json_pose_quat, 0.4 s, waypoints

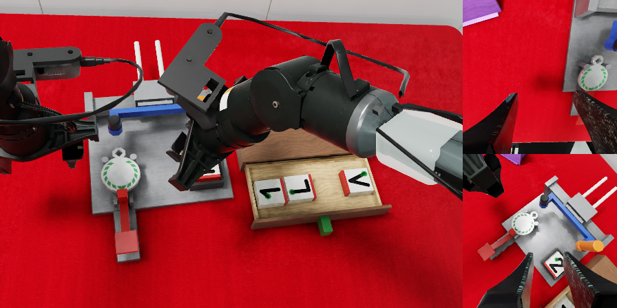R 322 -44 136, 33 40 -86, 82 -57 5, 40. L 319 145 101, 7 0 -100, 7 -100 0, 74. Camera 4 4 690, 46 -17 -87, -11 -99 13
{"right": {"position": [0.322, -0.044, 0.136], "rotation": [0.104, -0.851, -0.452, -0.246], "gripper": 0.040}, "left": {"position": [0.319, 0.145, 0.101], "rotation": [0.000, -0.999, -0.034, -0.036], "gripper": 0.074}}

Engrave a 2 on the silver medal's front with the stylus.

{"right": {"position": [0.377, -0.079, 0.148], "rotation": [0.057, -0.935, -0.314, -0.154], "gripper": 0.042}}
